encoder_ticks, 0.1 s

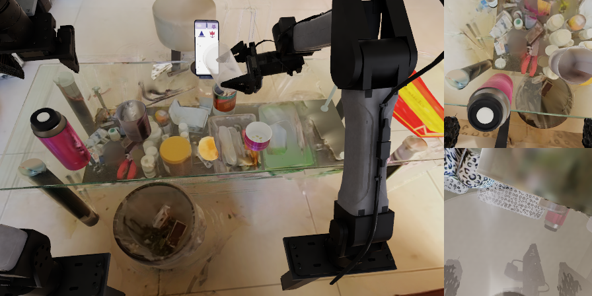R joints 3 131 91 -33 -80 89, 439 -85 119, -1 99 -17, -95 -6 -30, 71. L joints -8 88 95 -82 -3 -13, 308 248 251, 27 2 -96, 9 -100 0, 93. Camera -102 -17 572, 56 -8 -83, -9 -100 3
2086,3541,3083,1675,1135,3065,71,1955,3044,3128,1117,2012,1898,93

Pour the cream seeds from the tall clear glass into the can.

2083,3545,3107,1653,1116,3076,30,1955,3044,3128,1117,2012,1898,94
